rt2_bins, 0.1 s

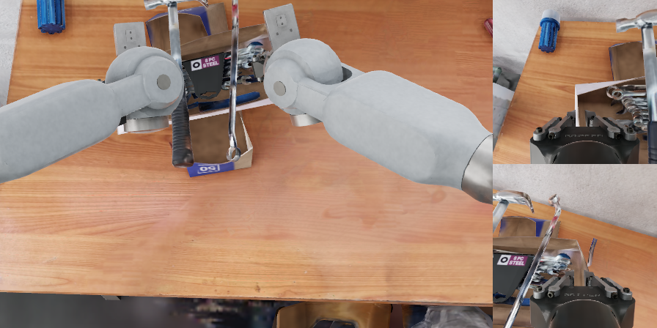R 689 -42 139, 54 8 -84, 27 -96 8, 16. L 626 211 117, 38 27 -88, 22 -96 -20, 15. Camera 113 -12 1240, 33 1 -94, 3 -100 0

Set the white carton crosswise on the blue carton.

0 129 129 126 128 128 128 230 129 129 125 128 128 128 232
